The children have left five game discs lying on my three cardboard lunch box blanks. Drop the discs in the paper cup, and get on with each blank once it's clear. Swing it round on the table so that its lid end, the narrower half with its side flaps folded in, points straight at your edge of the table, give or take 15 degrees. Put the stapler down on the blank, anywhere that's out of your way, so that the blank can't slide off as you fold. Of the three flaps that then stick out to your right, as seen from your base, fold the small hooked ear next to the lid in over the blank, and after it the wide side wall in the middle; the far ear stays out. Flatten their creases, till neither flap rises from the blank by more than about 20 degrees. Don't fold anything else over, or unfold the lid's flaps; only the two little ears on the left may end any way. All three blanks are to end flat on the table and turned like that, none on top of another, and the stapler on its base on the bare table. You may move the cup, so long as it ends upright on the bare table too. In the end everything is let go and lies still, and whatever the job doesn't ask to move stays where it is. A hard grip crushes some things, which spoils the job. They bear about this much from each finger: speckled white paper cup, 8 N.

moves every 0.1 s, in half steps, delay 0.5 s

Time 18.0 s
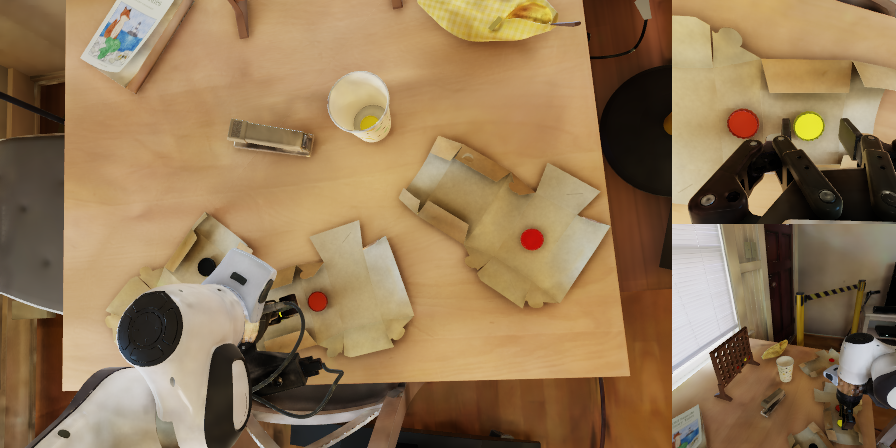C574 R426708245500600500404500471050e437551180

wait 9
R501510499
R501522501
R503534503
R503544506
R502540507
R500532508
R497522511
R495514511
R496514510500500500460
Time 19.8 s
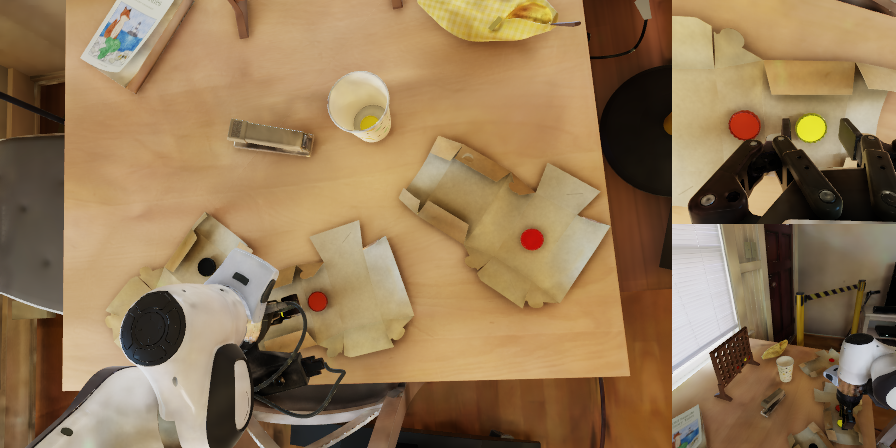C574 R426710245500600500404500470050e437551181

R496514510500500500460
R496514507500500500460
R499518501500500500463
R499518499499502499470
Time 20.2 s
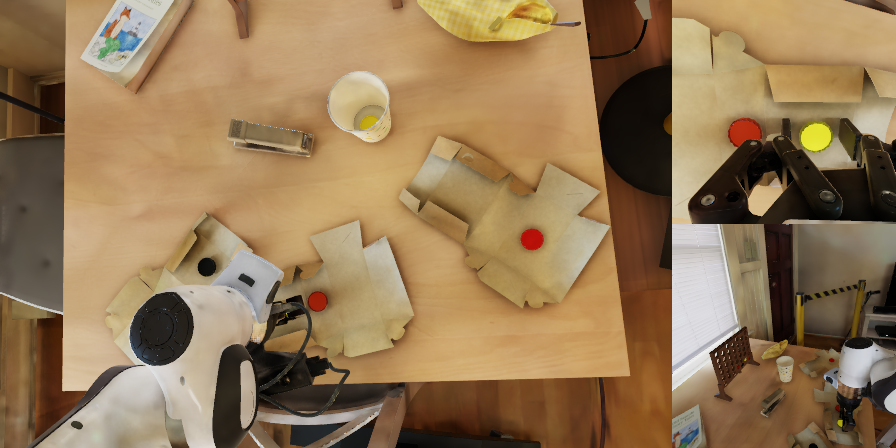C574 R427712245500600499405500470050e436553183

R499518499499502499470
R499518499499502499470
R499518499
R499518499
